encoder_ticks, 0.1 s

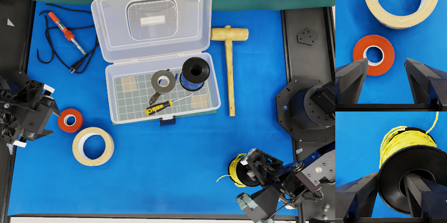R joints 45 -10 37 1 57 -1, -206 -259 110, -8 7 -99, 71 71 -1, 25. L joints -21 -45 62 0 49 0, -71 280 124, -14 -38 -91, -93 36 0, 40. Camera -168 10 793, 20 -4 -98, 2 -100 5
2555,1931,2472,2059,2696,2031,25,1812,1535,2757,2048,2602,2049,40

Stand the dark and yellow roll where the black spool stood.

2554,1953,2485,2055,2665,2038,0,1812,1535,2757,2048,2602,2049,41
